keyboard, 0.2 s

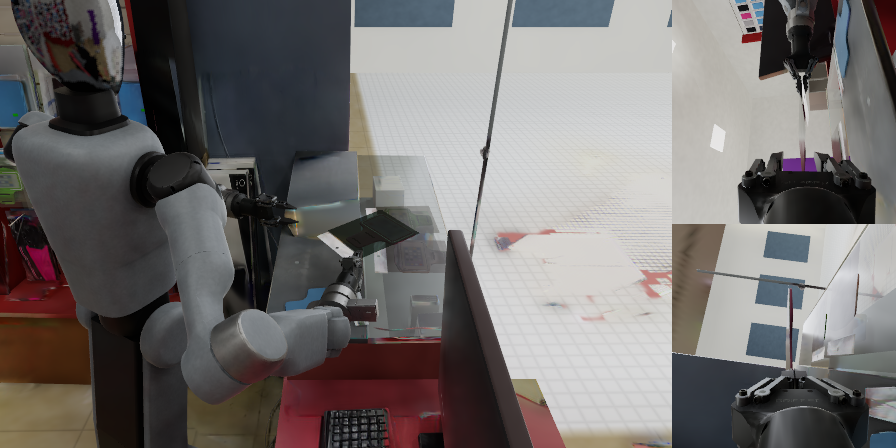R 63 672 1104, 28 -3 96, 13 99 0, 2. L -112 667 1281, 88 -8 -48, 11 99 3, 40. Camera 765, 0 48 88, 100 0 0

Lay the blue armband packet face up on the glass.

R> d36 f12 s35 k4 e13 x2 L> r1
